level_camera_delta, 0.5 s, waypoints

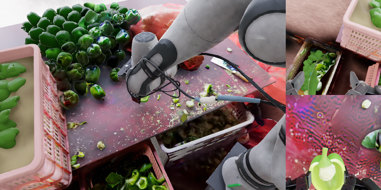R -1 730 496, -3 100 0, 53 1 85, 59. L -465 383 -176, -34 88 34, 73 2 68, 89. Camera 1138, 1 82 57, 100 -1 0

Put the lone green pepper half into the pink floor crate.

R513477482500501497460
